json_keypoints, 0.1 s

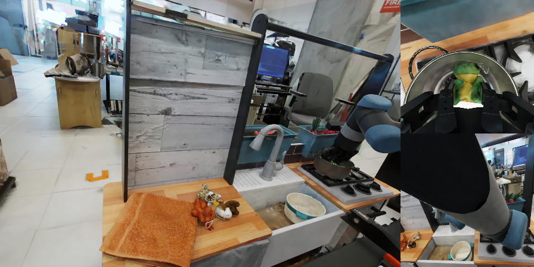R 702 -322 179, 26 -20 -94, -29 -95 12, 33. Camera 268 480 504, 84 -39 -37, -36 -92 15
{"arm": {"points": [670.1, -298.5, 292.3, 709.4, -296.8, 175.8, 694.0, -347.4, 182.0]}}

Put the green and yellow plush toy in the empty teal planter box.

{"arm": {"points": [661.4, -290.3, 330.7, 696.2, -304.0, 216.2, 690.5, -323.3, 218.6]}}
